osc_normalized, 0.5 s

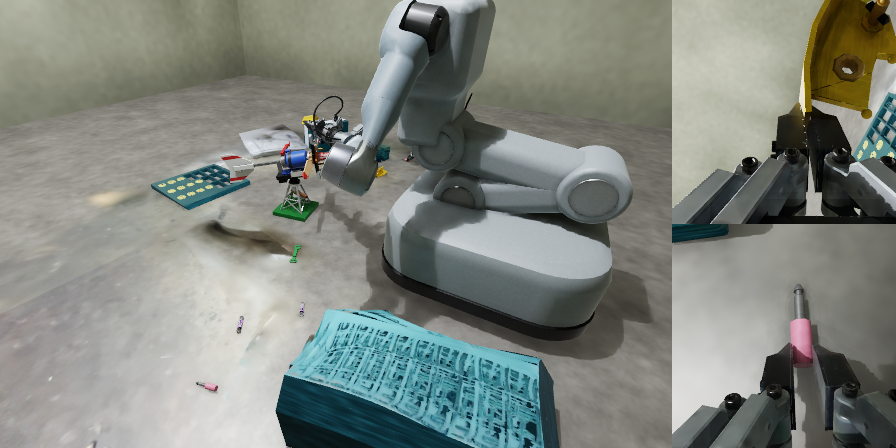R 277 -761 12, 57 -22 -79, -36 -93 0, 12. L 449 17 397, 94 -32 10, -3 -39 -92, 3. Camera -277 1069 770, 41 -73 -54, -87 -49 1

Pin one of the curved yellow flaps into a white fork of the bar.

[0.000, 0.000, 0.000, 0.000, 0.000, 0.000, 1.00, -0.009, -0.029, -0.083, 0.011, -0.015, -0.001, 1.00]
